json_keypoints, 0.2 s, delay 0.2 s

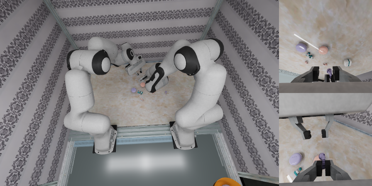R 458 -52 129, 39 32 -86, 61 -79 -1, 5. L 500 3 139, -42 -38 -82, 66 -75 1, 29. Camera -191 -2 981, 49 1 -87, -5 -100 -5
{"right": {"points": [410.6, -90.9, 232.3, 450.0, -42.2, 129.2, 465.7, -62.3, 128.9]}, "left": {"points": [551.0, 48.9, 238.1, 516.4, -15.0, 139.5, 484.4, 21.6, 139.1]}}

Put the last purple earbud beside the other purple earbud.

{"right": {"points": [385.3, -140.9, 226.2, 411.4, -108.6, 113.0, 423.0, -129.4, 112.2]}, "left": {"points": [533.8, 103.2, 246.2, 512.9, 48.5, 137.8, 476.5, 91.4, 137.7]}}
